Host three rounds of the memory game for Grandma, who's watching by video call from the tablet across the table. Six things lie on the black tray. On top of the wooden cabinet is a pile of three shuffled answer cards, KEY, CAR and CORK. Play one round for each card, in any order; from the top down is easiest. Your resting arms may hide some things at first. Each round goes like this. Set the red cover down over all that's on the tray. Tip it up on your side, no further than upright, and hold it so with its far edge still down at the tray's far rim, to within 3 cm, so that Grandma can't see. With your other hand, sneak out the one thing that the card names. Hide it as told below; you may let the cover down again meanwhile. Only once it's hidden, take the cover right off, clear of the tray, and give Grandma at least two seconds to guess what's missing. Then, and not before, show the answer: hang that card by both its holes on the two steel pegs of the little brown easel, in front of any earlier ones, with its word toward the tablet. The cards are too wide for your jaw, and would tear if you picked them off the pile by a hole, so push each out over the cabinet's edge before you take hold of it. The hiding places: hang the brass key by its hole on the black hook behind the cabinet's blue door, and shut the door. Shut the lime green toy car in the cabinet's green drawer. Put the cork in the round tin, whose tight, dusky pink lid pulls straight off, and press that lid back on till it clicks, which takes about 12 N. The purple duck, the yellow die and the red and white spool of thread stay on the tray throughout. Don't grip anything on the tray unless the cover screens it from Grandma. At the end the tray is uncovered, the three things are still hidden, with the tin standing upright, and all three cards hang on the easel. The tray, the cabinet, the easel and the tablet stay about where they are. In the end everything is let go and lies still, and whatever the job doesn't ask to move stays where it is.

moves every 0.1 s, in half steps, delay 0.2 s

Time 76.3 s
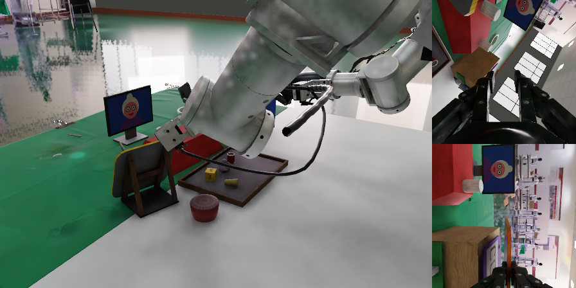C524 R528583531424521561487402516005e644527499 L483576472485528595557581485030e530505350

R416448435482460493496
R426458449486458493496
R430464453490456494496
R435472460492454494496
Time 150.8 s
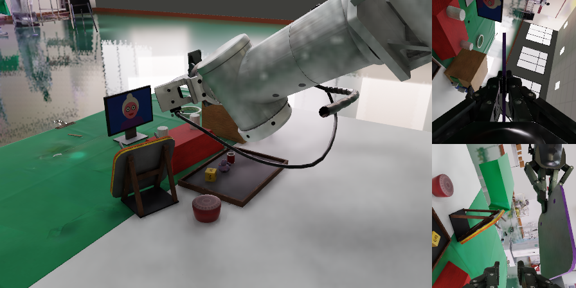C524 R505583492411520458476403505026e635516524 L483557463472524593531594485005e554507339

R469520479514512503500 L448524496474464501495
R494504492 L452526500470466497495
R502502506 L446516502464472499495
L446510504462478499495
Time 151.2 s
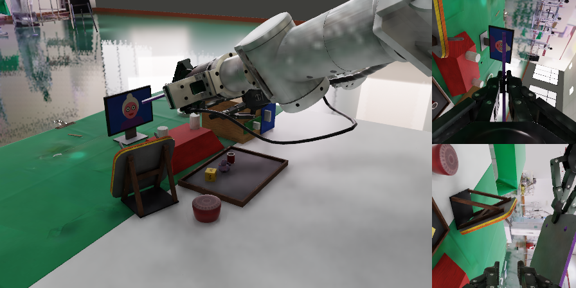C524 R498587486408521469479402495026e635524512 L470564459447542574536590475005e554508341

L442512498458482498495
L440514498456480496495
L446516496454484494495
L454518498454488490495
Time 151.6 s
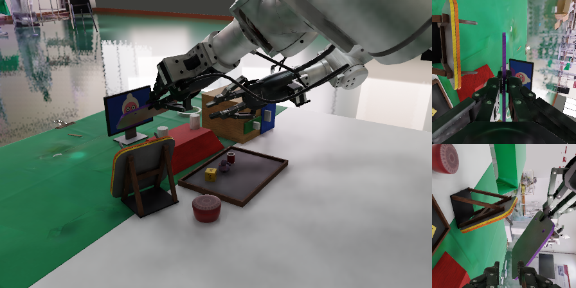C524 R498587486407521469479402495026e635524512 L459571456439564546546576455005e533508352

L460520493458492492495
L468520497466494495495
L482536499482496497495
L488548504494498500495
